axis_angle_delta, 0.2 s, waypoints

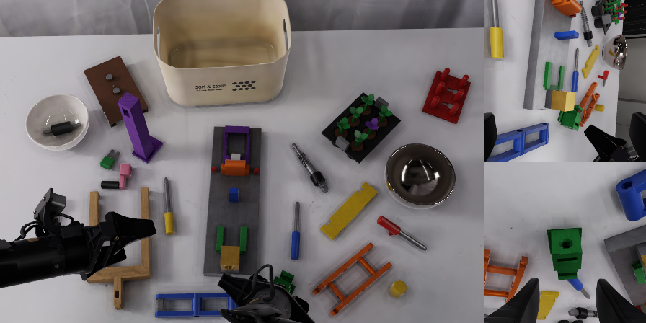R 210 -65 85, 43 -19 -88, 52 85 7, 43. L 286 154 145, 33 -78 -53, 6 -54 84, 100. Camera -3 -4 968, 45 -1 -89, -3 -100 0

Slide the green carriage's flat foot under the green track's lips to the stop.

right position: 0.0 0.3 -0.4; rotation: -0.79 -0.02 0.61 5.0; gripper: 4.2
